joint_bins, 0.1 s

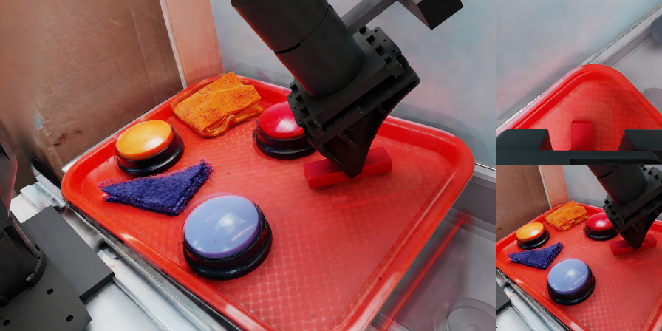R joints -27 93 50 -18 4 8, 299 -157 34, 41 -29 -86, -58 -81 0, 21. Camera 25 -375 327, 45 63 -63, 72 -68 -16

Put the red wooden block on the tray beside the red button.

128 128 128 128 128 128 0
